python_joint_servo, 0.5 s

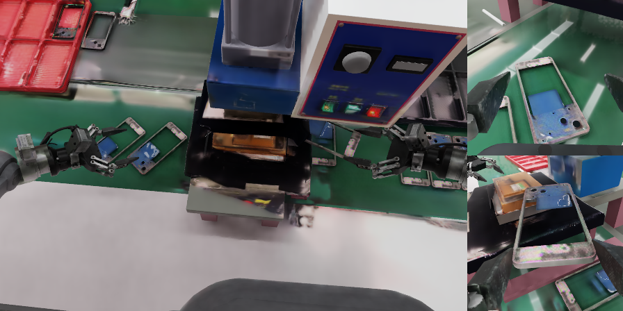R joints -50 17 14 100 55 -9 -55, 468 -188 178, 31 88 -37, 94 -34 0, 77. L joints -20 -3 81 -88 -71 -20 50, 456 340 99, 50 -78 -37, -84 -54 0, 88. Camera 91 43 878, 42 4 -91, 10 -100 0
right.servo_j([-0.873, 0.291, 0.242, 1.742, 0.968, -0.162, -0.959])
right.gripper.move(0.077)
left.servo_j([-0.341, -0.045, 1.411, -1.537, -1.244, -0.356, 0.866])
left.gripper.move(0.088)

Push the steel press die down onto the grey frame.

right.servo_j([-0.554, 0.505, 0.076, 1.624, 0.796, -0.256, -1.187])
right.gripper.move(0.063)
left.servo_j([-0.400, -0.135, 1.363, -1.565, -1.219, -0.272, 0.947])
